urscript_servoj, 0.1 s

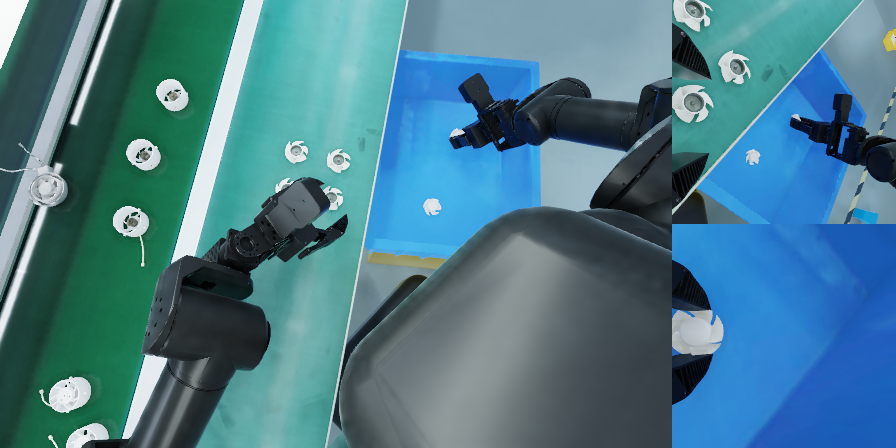R joints 8 -51 27 -65 -64 22 -1, 247 -527 -260, 33 -6 -94, -17 -99 1, 36. L joints -35 35 -62 -129 7 52 -45, 298 -97 78, -3 -72 -69, -98 16 -13, 62. Camera 159 31 766, 15 -16 -98, -72 -70 0
servoj([0.1463, -0.8924, 0.4740, -1.1351, -1.1162, 0.3822, -0.0182]) # right
rq_move(158) # right
servoj([-0.6089, 0.6037, -1.0735, -2.2536, 0.1199, 0.8994, -0.7805]) # left
rq_move(88) # left

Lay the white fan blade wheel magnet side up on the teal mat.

rq_move(179) # right
servoj([-0.6110, 0.6035, -1.0713, -2.2576, 0.1193, 0.8990, -0.7799]) # left
